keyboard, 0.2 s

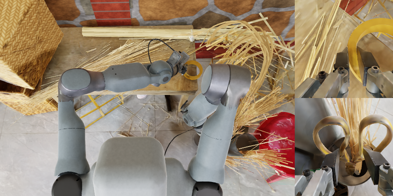R 339 1212 194, 49 80 -34, -72 15 -68, 34. L 193 1118 611, 49 70 52, 73 0 -69, 12. Camera 1572, -1 93 35, 100 1 0

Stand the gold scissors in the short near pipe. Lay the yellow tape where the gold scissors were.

R> x34 L> d1 f6 s2 x12
